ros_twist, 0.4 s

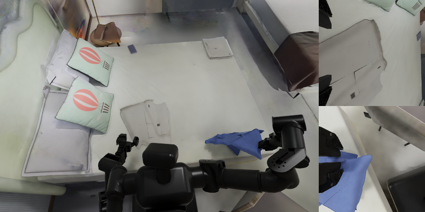R 152 -631 375, -1 11 -99, 36 93 10, 10. L 366 223 201, 79 -12 -60, -15 -99 1, 82. Camera -92 15 1394, 51 -3 -86, -8 -100 -2

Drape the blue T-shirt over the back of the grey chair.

right_twist: {linear: {x: -0.136, y: -0.074, z: 0.116}, angular: {x: -0.20, y: 0.62, z: 0.30}}
right_gripper: {position: 0.000}
left_twist: {linear: {x: 0.000, y: 0.000, z: 0.000}, angular: {x: 0.00, y: 0.00, z: 0.00}}
left_gripper: {position: 0.082}
